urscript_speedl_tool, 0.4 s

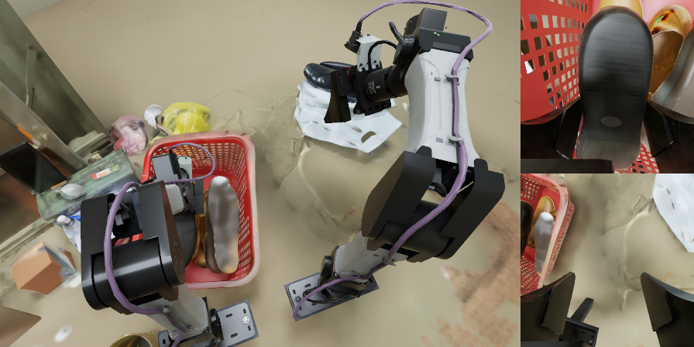R 189 479 424, -46 75 47, 85 22 48, 86. L -227 739 296, -19 88 44, 98 15 11, 74. Camera 895, 0 88 48, 100 0 0

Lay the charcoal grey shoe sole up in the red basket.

speedl(in_tool([0.000, 0.002, -0.001, 0.00, 0.01, -0.01]), a=5) # right
rq_move(1) # right
speedl(in_tool([-0.022, 0.014, 0.052, 0.01, 0.03, 0.01]), a=5) # left
rq_move(157) # left
